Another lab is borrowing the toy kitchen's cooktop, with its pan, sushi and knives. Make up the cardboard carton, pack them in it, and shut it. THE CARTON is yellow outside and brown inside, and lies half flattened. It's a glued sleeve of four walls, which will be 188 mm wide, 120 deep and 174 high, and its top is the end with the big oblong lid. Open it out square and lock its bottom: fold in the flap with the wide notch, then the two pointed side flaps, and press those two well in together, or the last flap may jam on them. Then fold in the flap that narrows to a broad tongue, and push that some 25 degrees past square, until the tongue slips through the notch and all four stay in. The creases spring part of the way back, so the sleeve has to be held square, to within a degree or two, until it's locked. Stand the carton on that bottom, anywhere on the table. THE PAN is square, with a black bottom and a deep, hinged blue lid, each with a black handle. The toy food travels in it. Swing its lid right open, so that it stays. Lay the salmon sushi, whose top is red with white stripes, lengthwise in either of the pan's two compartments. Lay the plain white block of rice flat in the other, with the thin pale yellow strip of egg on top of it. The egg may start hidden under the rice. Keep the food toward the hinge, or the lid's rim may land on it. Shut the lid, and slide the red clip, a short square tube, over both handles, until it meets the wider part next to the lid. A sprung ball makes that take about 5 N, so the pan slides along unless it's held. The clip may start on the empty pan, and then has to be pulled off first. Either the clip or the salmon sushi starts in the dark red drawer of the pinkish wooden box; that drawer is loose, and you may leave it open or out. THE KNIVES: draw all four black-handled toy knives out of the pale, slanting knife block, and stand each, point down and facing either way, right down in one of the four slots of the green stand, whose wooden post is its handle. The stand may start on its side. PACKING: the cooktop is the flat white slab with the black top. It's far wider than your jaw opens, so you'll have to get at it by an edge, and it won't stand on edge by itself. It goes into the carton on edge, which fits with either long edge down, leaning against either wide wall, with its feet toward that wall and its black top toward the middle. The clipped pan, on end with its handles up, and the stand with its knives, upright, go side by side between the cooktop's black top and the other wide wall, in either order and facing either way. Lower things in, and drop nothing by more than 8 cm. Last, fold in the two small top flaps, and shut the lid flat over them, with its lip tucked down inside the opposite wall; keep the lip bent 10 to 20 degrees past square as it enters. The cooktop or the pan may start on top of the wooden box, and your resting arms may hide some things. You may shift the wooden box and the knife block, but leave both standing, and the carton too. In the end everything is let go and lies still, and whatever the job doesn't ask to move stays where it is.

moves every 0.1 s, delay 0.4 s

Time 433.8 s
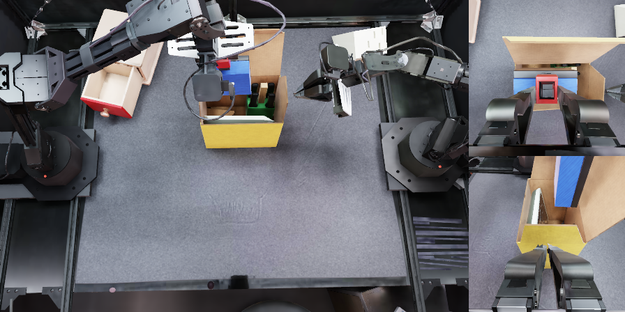C573 R529699346417556498503501400000 L490675354512596526599487500027

L493525499
L492520499
L493518499
L493518499
L493519499
